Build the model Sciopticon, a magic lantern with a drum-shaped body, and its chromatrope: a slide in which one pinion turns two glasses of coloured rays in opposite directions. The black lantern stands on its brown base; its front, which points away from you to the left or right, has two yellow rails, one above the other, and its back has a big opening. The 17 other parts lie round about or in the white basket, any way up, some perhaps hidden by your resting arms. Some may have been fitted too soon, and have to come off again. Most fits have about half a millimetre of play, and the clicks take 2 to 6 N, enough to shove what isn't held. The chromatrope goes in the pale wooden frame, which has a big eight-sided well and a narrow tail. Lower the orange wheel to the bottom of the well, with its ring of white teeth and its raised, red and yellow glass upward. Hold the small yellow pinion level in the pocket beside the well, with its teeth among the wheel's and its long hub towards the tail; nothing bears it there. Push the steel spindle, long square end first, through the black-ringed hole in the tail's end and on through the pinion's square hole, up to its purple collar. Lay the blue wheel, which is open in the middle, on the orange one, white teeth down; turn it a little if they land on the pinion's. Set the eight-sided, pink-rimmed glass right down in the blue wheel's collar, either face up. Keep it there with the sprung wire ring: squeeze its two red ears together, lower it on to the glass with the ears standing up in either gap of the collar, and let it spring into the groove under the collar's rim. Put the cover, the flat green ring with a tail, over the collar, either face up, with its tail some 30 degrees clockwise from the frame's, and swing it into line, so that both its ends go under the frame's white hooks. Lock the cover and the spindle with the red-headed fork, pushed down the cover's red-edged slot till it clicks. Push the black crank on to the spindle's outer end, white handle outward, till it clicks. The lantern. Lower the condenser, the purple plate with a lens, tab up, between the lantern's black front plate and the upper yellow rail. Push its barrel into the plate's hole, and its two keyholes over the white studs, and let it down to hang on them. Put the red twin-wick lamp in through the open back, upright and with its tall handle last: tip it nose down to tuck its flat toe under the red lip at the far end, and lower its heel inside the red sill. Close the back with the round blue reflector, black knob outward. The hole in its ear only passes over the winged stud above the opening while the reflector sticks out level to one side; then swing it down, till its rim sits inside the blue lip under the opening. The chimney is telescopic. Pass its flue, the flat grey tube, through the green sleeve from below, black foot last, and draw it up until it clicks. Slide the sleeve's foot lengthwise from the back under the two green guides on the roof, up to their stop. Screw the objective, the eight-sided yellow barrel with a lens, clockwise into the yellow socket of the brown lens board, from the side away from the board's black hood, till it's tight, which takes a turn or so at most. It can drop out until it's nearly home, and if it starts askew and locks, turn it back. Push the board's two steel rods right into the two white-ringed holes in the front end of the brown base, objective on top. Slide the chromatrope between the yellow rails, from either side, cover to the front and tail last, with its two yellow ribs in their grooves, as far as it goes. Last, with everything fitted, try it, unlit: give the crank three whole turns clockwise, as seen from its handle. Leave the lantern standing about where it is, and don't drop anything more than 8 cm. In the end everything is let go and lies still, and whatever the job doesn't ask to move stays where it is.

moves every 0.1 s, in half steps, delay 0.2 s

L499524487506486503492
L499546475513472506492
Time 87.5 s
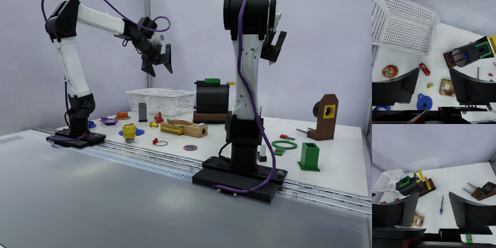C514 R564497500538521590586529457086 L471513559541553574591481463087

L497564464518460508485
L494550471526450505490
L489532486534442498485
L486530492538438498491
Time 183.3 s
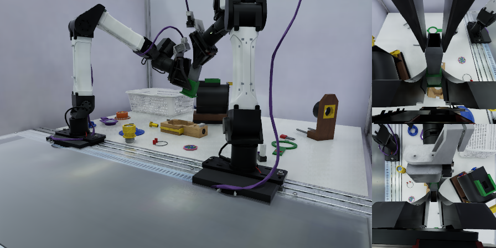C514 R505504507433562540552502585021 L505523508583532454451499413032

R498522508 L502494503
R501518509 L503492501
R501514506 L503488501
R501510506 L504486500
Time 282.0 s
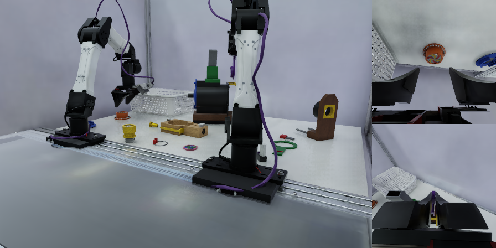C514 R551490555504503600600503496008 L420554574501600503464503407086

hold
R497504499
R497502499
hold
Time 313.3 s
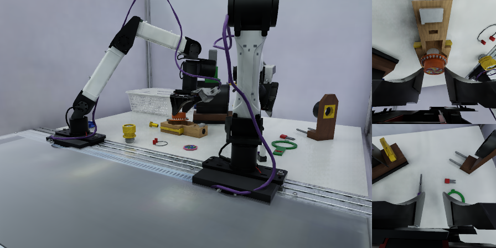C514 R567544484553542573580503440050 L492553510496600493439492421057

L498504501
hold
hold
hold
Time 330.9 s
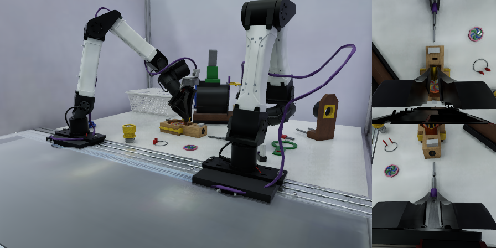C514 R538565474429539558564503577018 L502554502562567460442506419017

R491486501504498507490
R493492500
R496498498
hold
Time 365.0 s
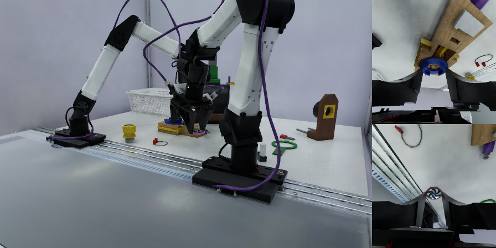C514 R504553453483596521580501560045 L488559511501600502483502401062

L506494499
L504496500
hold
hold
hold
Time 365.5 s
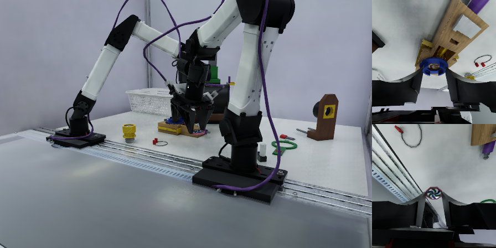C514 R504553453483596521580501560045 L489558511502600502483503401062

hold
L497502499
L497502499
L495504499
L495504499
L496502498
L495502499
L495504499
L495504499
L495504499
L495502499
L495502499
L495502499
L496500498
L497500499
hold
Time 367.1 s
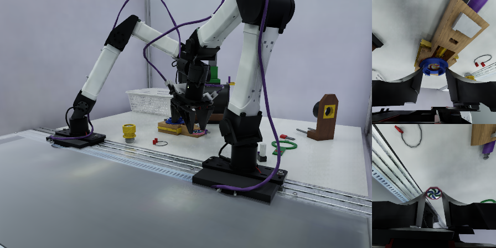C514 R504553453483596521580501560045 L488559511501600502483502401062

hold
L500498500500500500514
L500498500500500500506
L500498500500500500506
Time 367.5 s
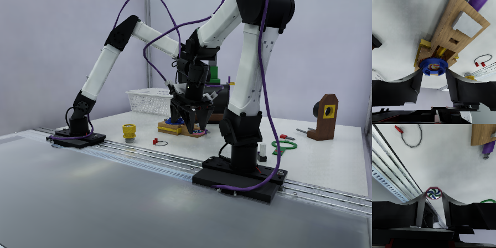C514 R504553453483596521580501560045 L488559511501600502483502401062

hold
hold
hold
hold
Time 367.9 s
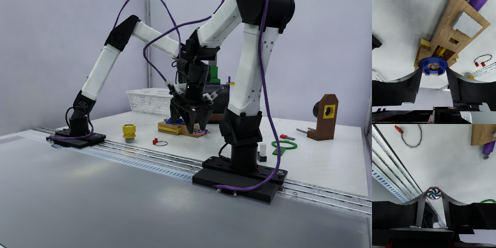C514 R504553453483596521580501560045 L488559511501600502483502401068

L502498503
L504498507
L503498510
L504498511
L507498512
L507498512
L507498512
L507498512
L507498512
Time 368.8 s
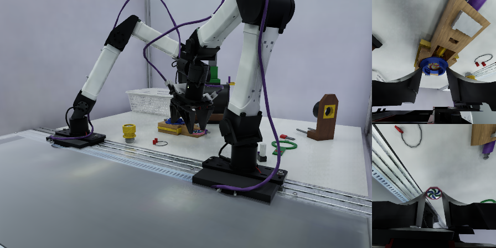C514 R504553453483596521580501560045 L488559511501600502482502402068

L507498512
L507498512
L503502510
L500504504
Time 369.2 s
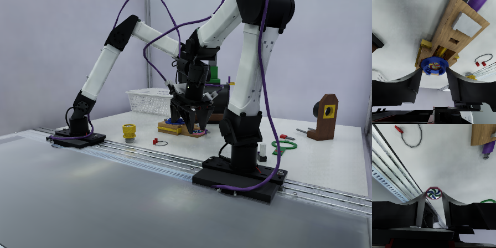C514 R504553453483596521580501560045 L489558512502600502482502402068

L498506501
hold
hold
hold
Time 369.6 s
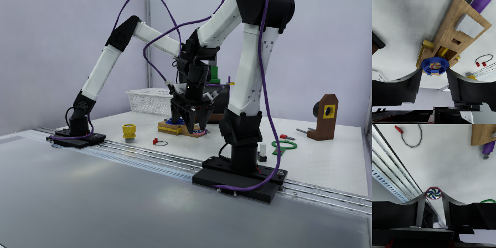C514 R504553453483596521580501560045 L489559512501600501483502402068

hold
L501500502502500499511
L501498502502500499511
L501500502502500499508
hold
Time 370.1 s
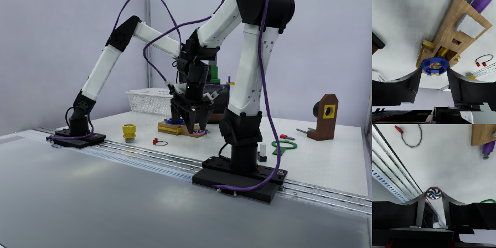C514 R504553453483596521580501560045 L489559512501600501483501402075

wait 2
L497472499
L496444500
L472432496
L444428491
L430440488
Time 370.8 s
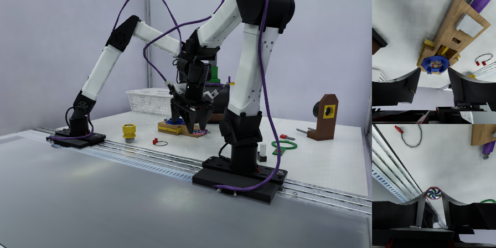C514 R504553453483596521580501560045 L489558513501600502483502402079

L412448485499500498500
L405460482
L396472478499500498500
L427478483
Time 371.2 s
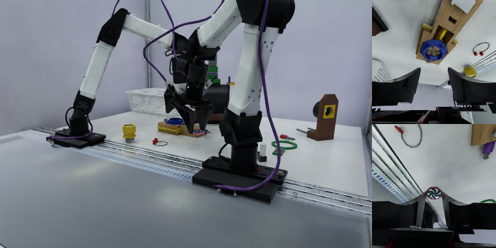C514 R504553453483596521580501560045 L483549512503600503483503401079

L433478481500502496494
L429482479500502496494
L408486473498502497495
L429486479
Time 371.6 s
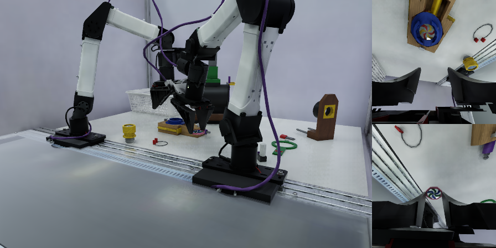C514 R504553453483596521580501560045 L469544510504600503483503401076

L434484479499500494500
L428488473497500495500
L407496464496500498500
L429494470
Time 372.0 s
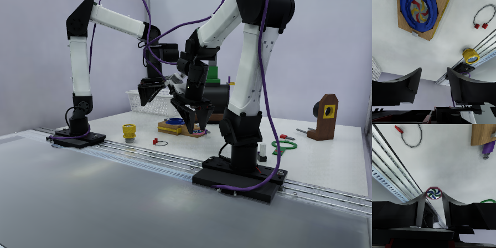C514 R504553453483596521580501560045 L459541508507600504484505401073

L431494466496502498492
L425500460495502499492
L406506451493502500494
L425502460
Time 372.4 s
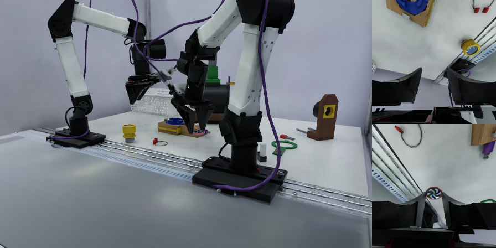C514 R504553453483596521580501560045 L449538505510599506484507401068

R494490525500510500490 L432508452494500497500
R487478549500520500490 L434520444493500500500
R480468572501528502490 L423530429493500500500
R476466589499536503490 L442520441493500500500
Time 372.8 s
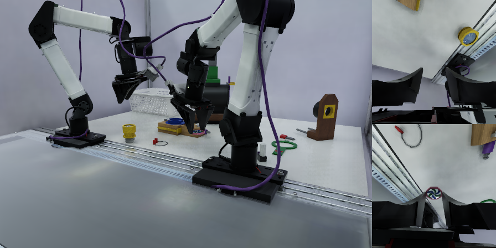C514 R504553453483596521580501560045 L440537501514599506484509402065

R481470590498542501490 L463514461494498501500
R487478575496540498490 L481514479492494507500
R488482574496540498490 L485518483492496507500
R488484577495542496490 L486518485492496507500
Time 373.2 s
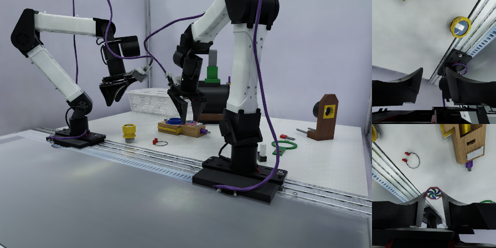C514 R499548467483595525588503547045 L432538494518598506483510402065

R490486573495540496490 L487518487492498507500
R491490580496542498490 L490514487493498504500
R492492577495544496490 L495508491
R493494571495542496490 L499504494
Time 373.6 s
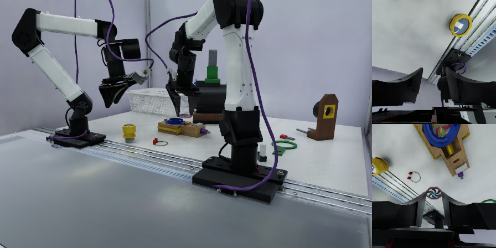C514 R495545479487595527595504532045 L430540493515599505484507402065

R492496577495542496490
R493500574495544496490
R495502570495540496490
R494506573495542496490
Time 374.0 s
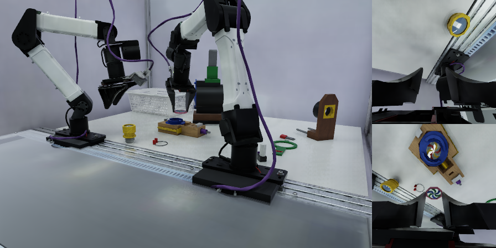C514 R491543491491595528599505515045 L430540492514599503485505401065

R495510575495544496490
R497510569494542494490
R501518560494538494490
R506524545494534494490
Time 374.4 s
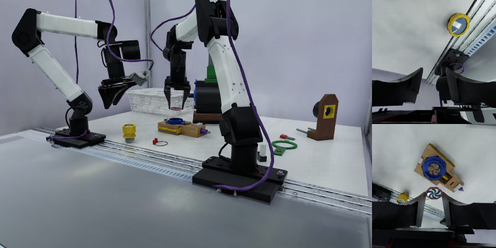C514 R487543504494595530600507498045 L430541492514599503485505401065

R508526537494530494490
R509524534494528494490
R512526523496520493490
R514528512499516494490
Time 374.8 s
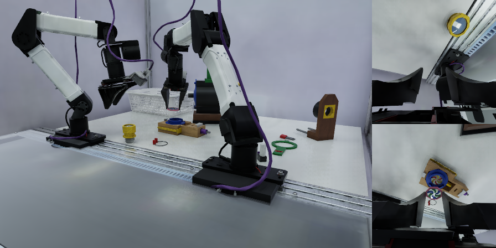C514 R484546512498596530599507485045 L430541492514599503485505401065

R517530501499510494490
R517532501499508494490
R514526508502506496490
R513518513505506497490
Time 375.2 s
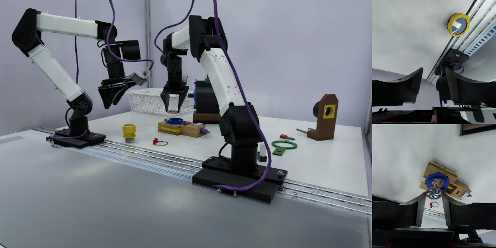C514 R484549513500596527598506480045 L430541492514599503485505401065

R513518513507506496490
R513508513507506496490
R512500516507506496490
R512492516508506498490
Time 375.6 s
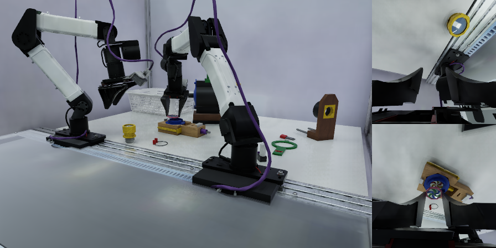C514 R484553512500596526598505480045 L430541492514599503485505401065

R511492514508506498490
R511492514506506499490
R512492512505506497490
R512492509505506497490
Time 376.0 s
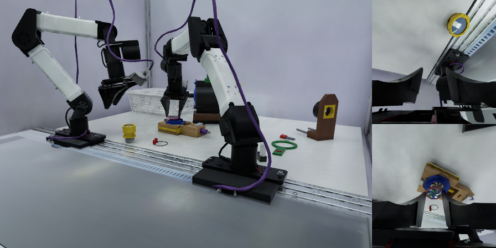C514 R484554513500596527598506480045 L430541492514599503485505401065

R510492508503504498490
R504492507
R502492503
R499492503
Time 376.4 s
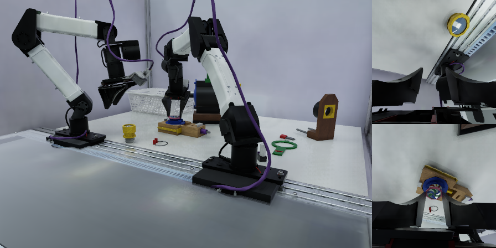C514 R486554514502596528597504477045 L430541492514599503485505401065

R498492501
R497492502
R498492501
R498494501
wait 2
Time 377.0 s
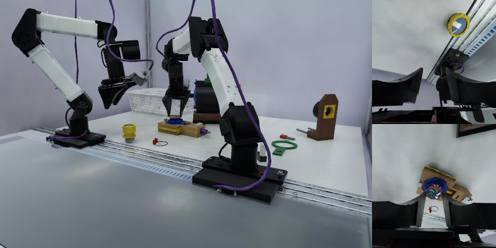C514 R486554514502596529597505477045 L430540492514599503485505401065

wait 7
R501502497
R501504497
R503510498497500499490
R505514497
R505516497
R505516497
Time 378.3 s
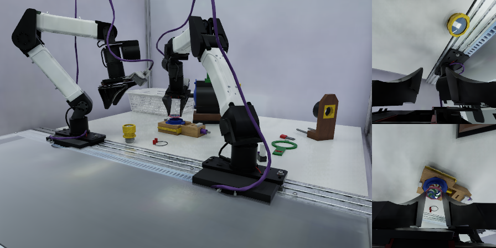C514 R486553515502596529597505477045 L430540492514599503485505401065

R502516496
R502516496
R502516496
R502516496
R502514496
R501512497
R500510500
R498508501
R498506501
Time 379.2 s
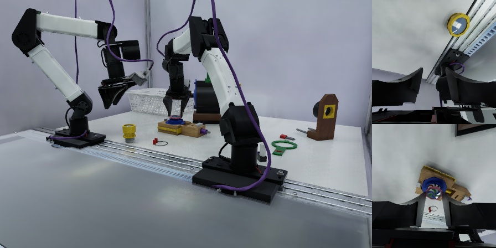C514 R487554514503596528597504477045 L430540492514599503485505401065

R498506501
R498506501
R498506501
R498504501
hold
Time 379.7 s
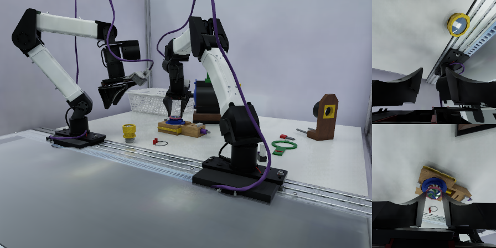C514 R487554514503596528597504477045 L430540492514599503485505401065

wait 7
R500506500
R500508500499500498490
R500510500497500499490
R500512500
R499510503497500499490
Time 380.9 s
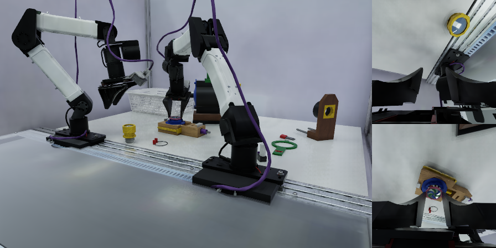C514 R487555514503596528597504477045 L430541492514599503485505401065

R499506503
R499504503
R501502502499502498490
R501502502
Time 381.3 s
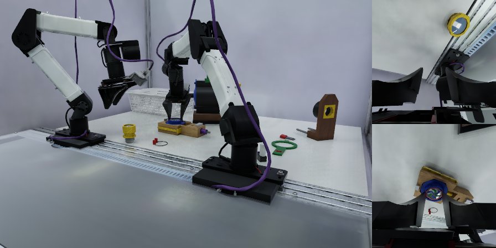C514 R487558514503596526597503477045 L430541492514599503485505401065

R501504502
R501504502
R501502502
hold
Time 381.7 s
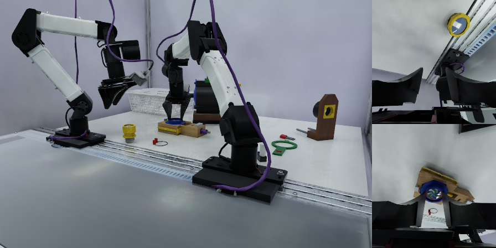C514 R487559514503597526597503477045 L430541492514599503485505401065

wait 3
R501502502499500498514
R501502502499500498506
R501502502499500498505
hold
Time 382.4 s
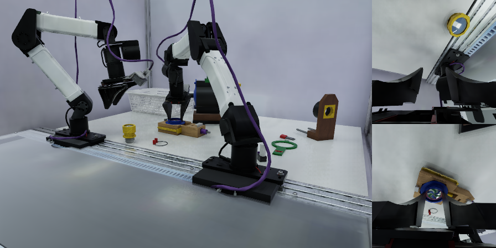C514 R487559514503597525597503477045 L430541492514599503485505401065

hold
hold
hold
R503480498
R502462496
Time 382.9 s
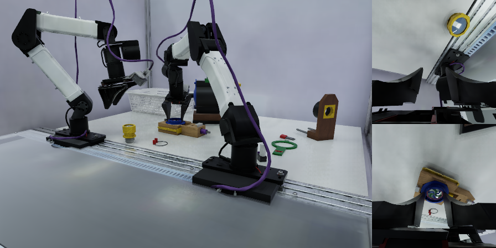C514 R486559514503597525597503477051 L430541492514599503485505401065

R503444494
R503432489
R504450486
R504468484
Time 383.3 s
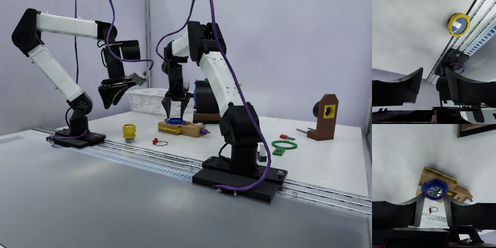C514 R486556515503597526597503477050 L430541492514599503485505401065

R503484482
R502488485
R500488488
R499488491
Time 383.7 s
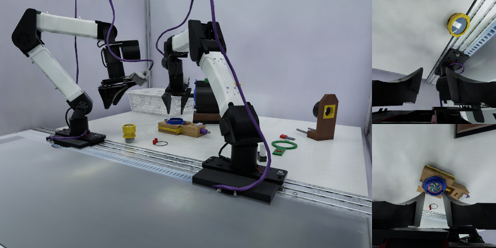C514 R487551515504597526597502476050 L430541492514599503485505401065

R499488494
R501488497
R500488500
R500488500
